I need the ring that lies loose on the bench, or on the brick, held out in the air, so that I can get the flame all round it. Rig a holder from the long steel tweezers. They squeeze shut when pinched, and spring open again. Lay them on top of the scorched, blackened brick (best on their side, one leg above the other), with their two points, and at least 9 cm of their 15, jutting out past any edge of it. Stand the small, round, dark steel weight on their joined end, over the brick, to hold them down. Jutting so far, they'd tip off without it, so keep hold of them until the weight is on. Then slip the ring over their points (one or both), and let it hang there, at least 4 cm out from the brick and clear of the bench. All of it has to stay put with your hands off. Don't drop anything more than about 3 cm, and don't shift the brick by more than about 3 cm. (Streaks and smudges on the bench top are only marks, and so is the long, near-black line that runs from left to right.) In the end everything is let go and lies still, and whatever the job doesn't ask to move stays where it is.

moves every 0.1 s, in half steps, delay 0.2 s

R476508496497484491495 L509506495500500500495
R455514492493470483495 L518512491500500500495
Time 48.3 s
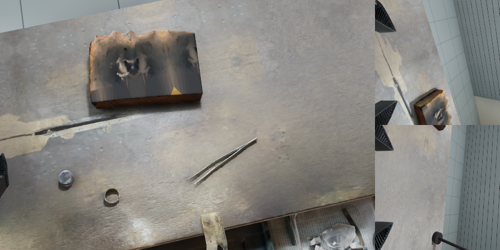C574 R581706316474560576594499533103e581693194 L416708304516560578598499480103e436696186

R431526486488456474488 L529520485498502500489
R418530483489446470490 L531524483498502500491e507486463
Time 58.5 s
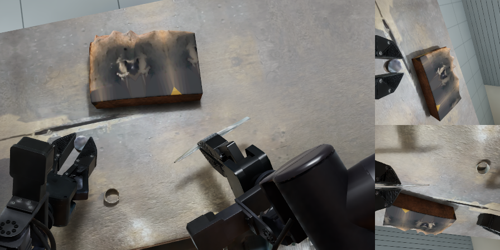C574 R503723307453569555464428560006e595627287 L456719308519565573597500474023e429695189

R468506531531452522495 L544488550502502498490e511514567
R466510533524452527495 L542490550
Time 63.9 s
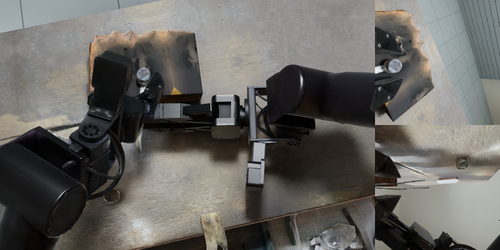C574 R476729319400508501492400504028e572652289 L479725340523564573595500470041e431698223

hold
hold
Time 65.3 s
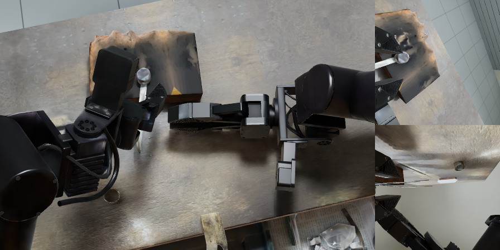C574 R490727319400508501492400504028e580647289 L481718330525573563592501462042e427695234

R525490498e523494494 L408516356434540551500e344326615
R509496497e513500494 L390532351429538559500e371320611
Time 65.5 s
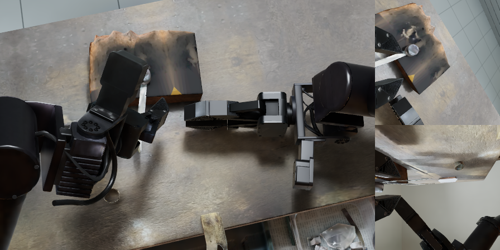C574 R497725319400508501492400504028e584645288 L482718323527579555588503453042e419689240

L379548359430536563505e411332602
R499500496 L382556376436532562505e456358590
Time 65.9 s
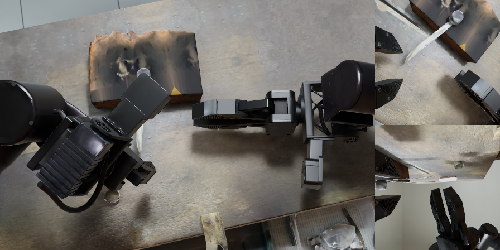C574 R499724319400508501492400504028e587644287 L474725297513598515572501430044e404667256

L480512484489510514500
L496502501
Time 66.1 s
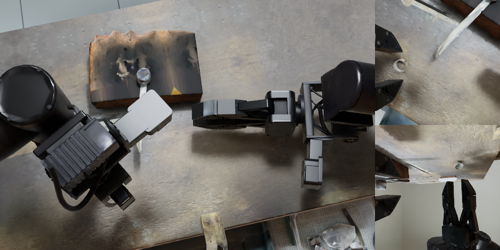C574 R499724319400508501492400504028e587644287 L466730288499600498566500425046e403659262

L499498506
L499498504
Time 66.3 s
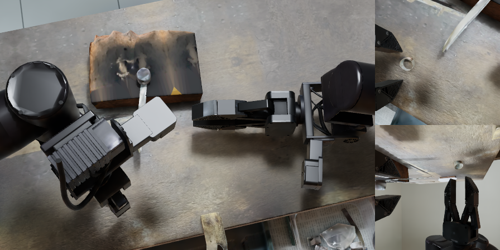C574 R499724319400508501492400504028e587644287 L464731287495600495564500423046e404657264

L499498504
hold
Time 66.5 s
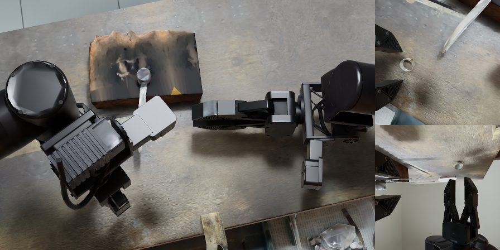C574 R499724319400508501492400504028e587644287 L464731287494600496564500423046e404656264

hold
hold
L500522502500504500500
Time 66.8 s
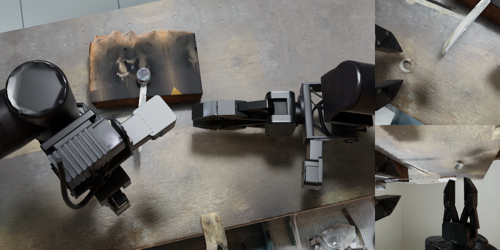C574 R499724319400508501492400504028e587644287 L464731287494600496564500423046e404657264

L500544502500508500500
L505550495
L506544491e507512497
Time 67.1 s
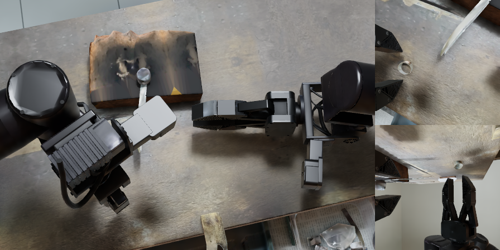C574 R499724319400508501492400504028e587644287 L464733288494600497562502422046e405658264

L505532493e500496502
L500518502
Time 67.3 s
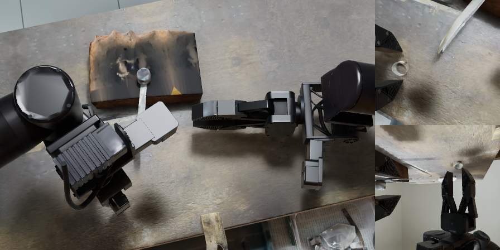C574 R499724319400508501492400504028e587644287 L464738288494600497561501421046e407661264

L498508502
L501504496
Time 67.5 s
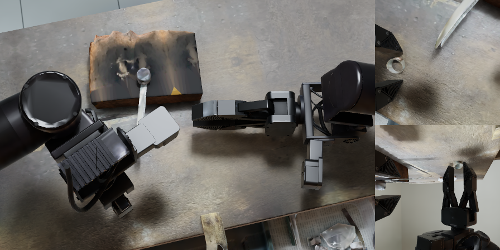C574 R499724319400508501492400504028e587644287 L464741288494600496561501421046e407661264

L500502498498500498469
L500500498500500498469
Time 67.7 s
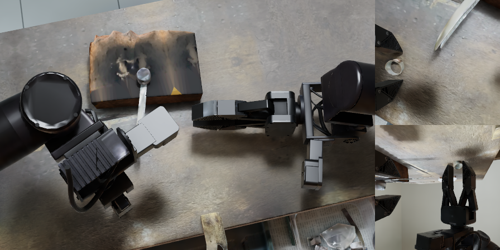C574 R499724319400508501492400504028e587644287 L464742288494600497561501421046e407661264

L500500498500500500477e498494502
L500500498500500500490e499492504
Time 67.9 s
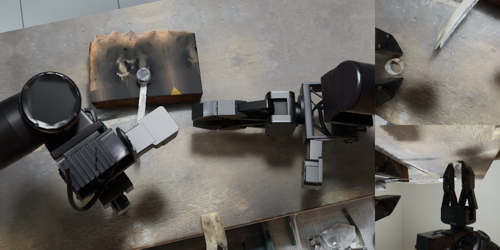C574 R499724319400508501492400504028e587644287 L464742288495600496561501421033e407661263

L498500500500500500490
L498500500500500500490
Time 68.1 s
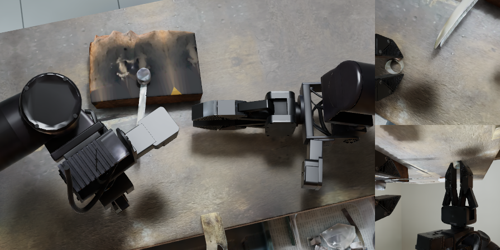C574 R499724319400508501492400504028e587644287 L464742287495600496561500421027e407661263

hold
hold
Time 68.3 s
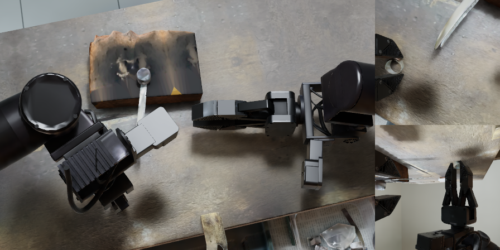C574 R499724319400508501492400504028e587644287 L464742287495600496561500421027e407661264

hold
hold
L504482501
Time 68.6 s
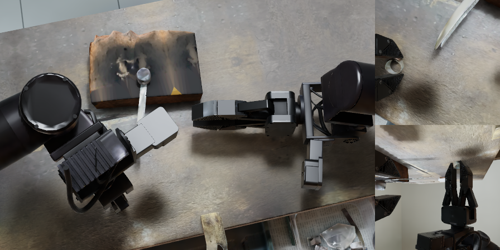C574 R499724319400508501492400504028e587644287 L464742287495600496561500421027e407661264

L508464501
L510466510523492486490
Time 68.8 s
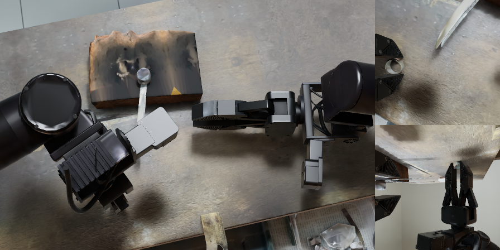C574 R499724319400508501492400504028e587644287 L464741287495600496561500421027e406660264

L512476512545482473490e412504411
L516486493549478466490e401510379
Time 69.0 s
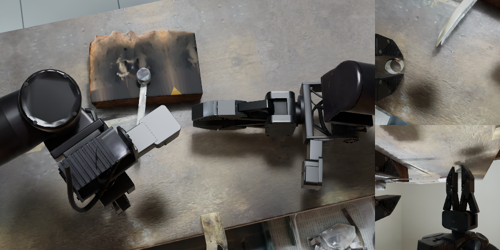C574 R499724319400508501492400504028e587644287 L466738288497600500562502421027e404658263

L516486489548480468490
L517490485546480468490
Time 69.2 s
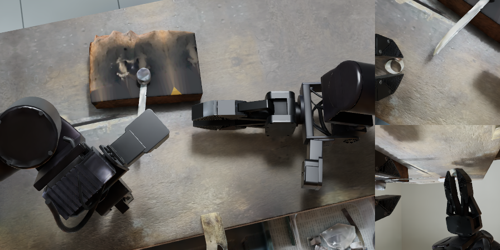C574 R499724319400508501492400504028e587644287 L468736291507598518568509427027e396659254

L518494479544480467490
L517496475544480467490
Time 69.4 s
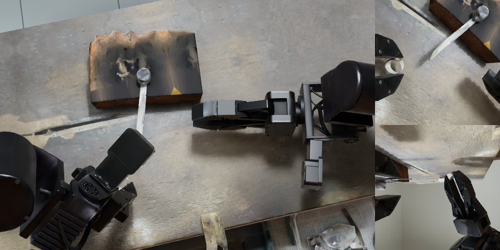C574 R499724319400508501492400504028e587644287 L470733293516591539575514435026e388660241

L518502467542482469490
L518510465540482468490
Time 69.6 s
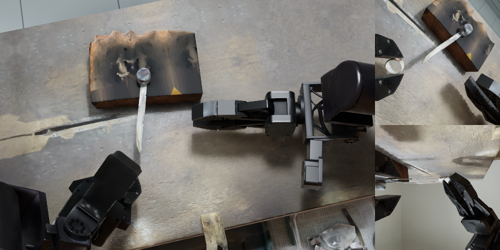C574 R499724319400508501492400504028e587644287 L472730295523578558582517445026e383659229

L517516473538480468490
L513522482538480468490
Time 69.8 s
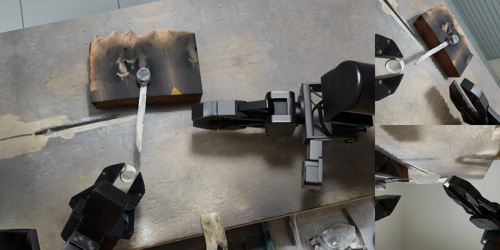C574 R499724319400508501492400504028e587644287 L474727296527562574587517454026e381659219

L516518493542480469490
L512520502544480469490e573596452
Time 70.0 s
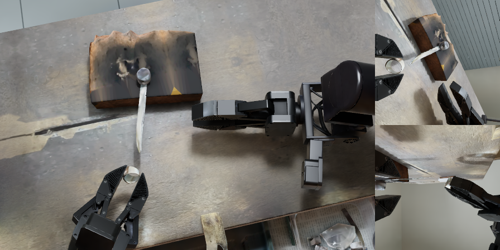C574 R499724319400508501492400504028e587644287 L475726295528545585592513463026e383664213

L513518508544480467490e597604458
L506520511524484480490
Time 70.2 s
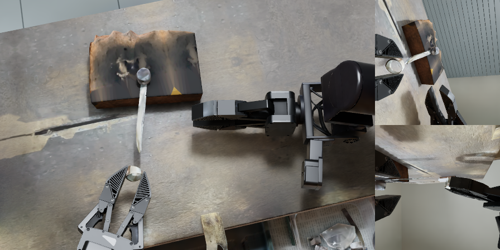C574 R499724319400508501492400504028e587644287 L477726296526525593595508471026e389672209

L505518515505492493490
L499498516
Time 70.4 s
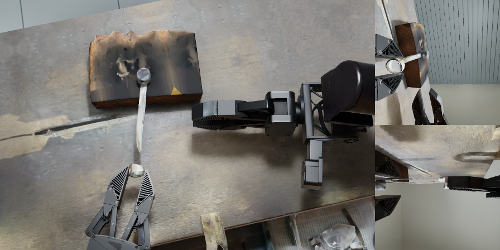C574 R499724319400508501492400504028e587644287 L478727297522509597597502478026e396680206

L499498508
hold
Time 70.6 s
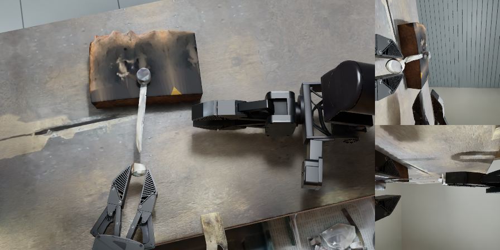C574 R499724319400508501492400504028e587644287 L478728298520507598598500480026e399683206

hold
hold
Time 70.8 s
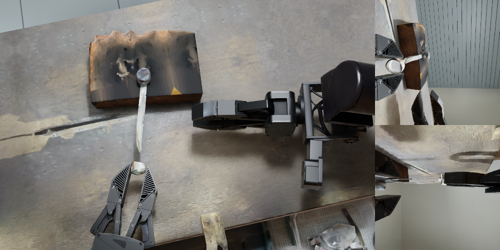C574 R499724319400508501492400504028e587644287 L478728299520507598598500480026e399683206

L501502508
L500502514
L498500520
L498500524
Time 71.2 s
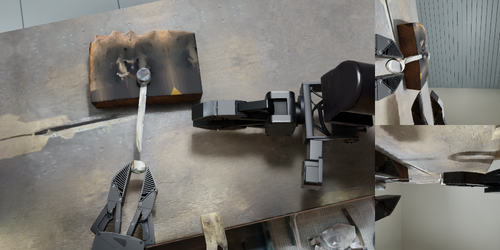C574 R499724319400508501492400504028e587644287 L478728300520507598598500480026e400684206

L497500528
L499500528
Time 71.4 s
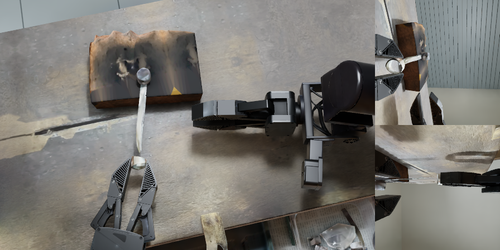C574 R499724319400508501492400504028e587644287 L478728302520507598598499480026e400684207

L499500528
L499500528
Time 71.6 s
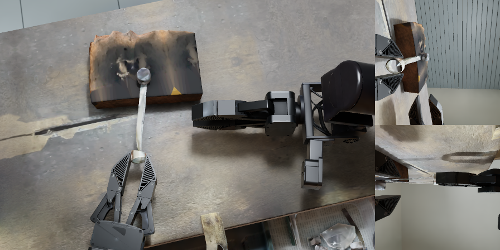C574 R499724319400508501492400504028e587644287 L477728304520507598598499480026e400684208

L499500530
L499500530
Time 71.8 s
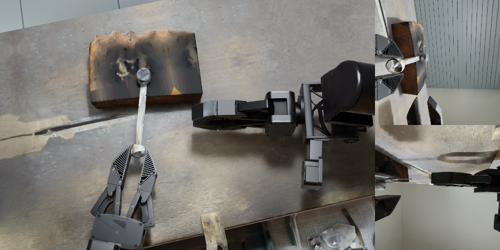C574 R499724319400508501492400504028e587644287 L477728307520507598598499480026e401685209

L499500526
L500500522
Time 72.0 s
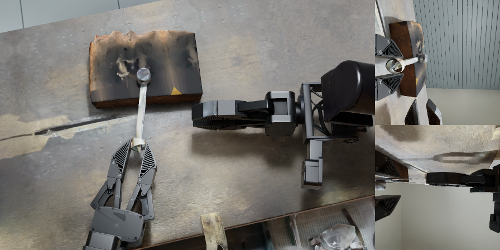C574 R499724319400508501492400504028e587644287 L477728310520507598598499480026e401685210

L500500512
hold
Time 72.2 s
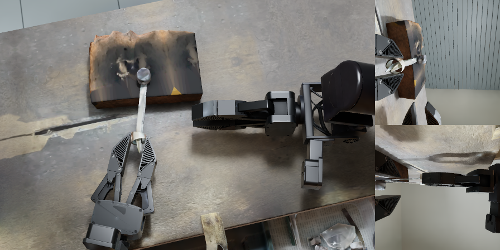C574 R499724319400508501492400504028e587644287 L477728312520507598598499480026e402685211

hold
hold
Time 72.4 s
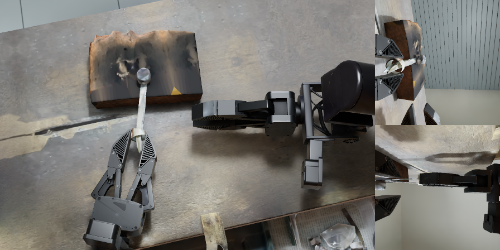C574 R499724319400508501492400504028e587644287 L477728313520507598598500480026e402686212

L500504500
L500504500
L500502500500500500521
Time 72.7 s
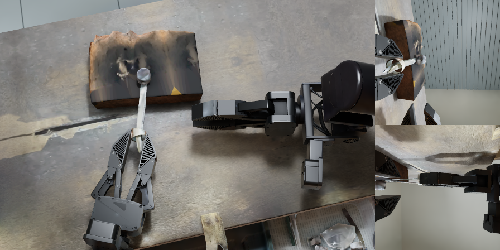C574 R499724319400508501492400504028e587644287 L477729313520507598598500480026e402686212

L500500500500500500521
L500500500500500500517
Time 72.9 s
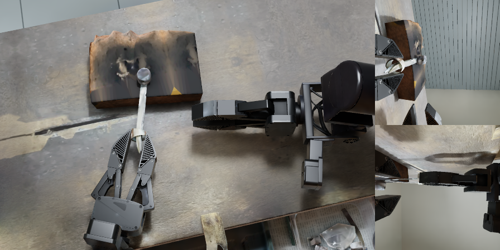C574 R499724319400508501492400504028e587644287 L477729313520507598598500480028e402686212

L500500500500500500507
hold
